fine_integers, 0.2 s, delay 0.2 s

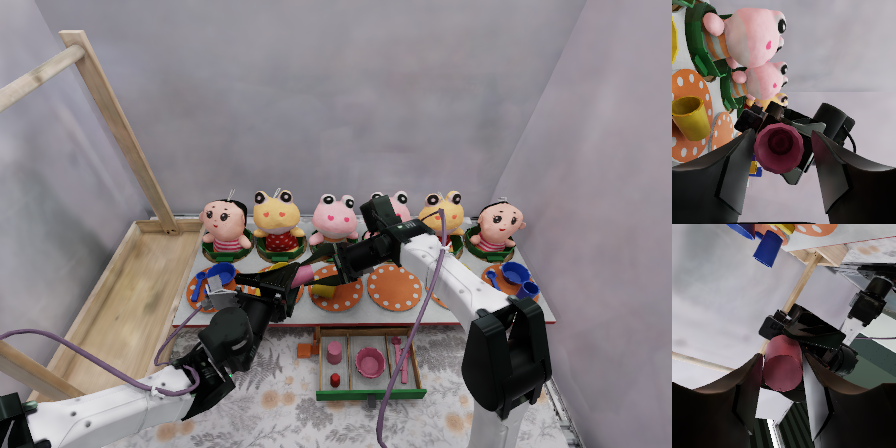R 343 13 247, -3 86 -51, -82 -32 -48, 35. L 333 46 255, 97 -25 -1, 1 0 100, 53. Camera -68 -24 810, 70 -3 -71, -1 -100 3
34320,1270,24682,-19280,9763,5995,3506,33274,4589,25502,13191,10297,10156,5338

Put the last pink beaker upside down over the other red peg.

34696,1470,24993,-19128,9708,5896,0,32978,4789,25465,13195,10299,10157,5356
